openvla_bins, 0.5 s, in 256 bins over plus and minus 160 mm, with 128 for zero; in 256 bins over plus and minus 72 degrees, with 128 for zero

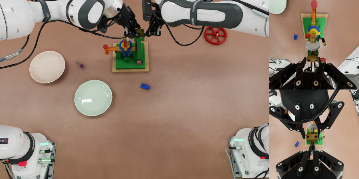R 66 -262 937, -36 35 87, -3 -93 36, 12. L 14 -265 914, 52 26 81, -4 -95 32, 50. Camera 1039, -2 -33 -94

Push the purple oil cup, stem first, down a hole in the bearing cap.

126 128 128 129 128 129 78 128 128 128 128 128 128 173
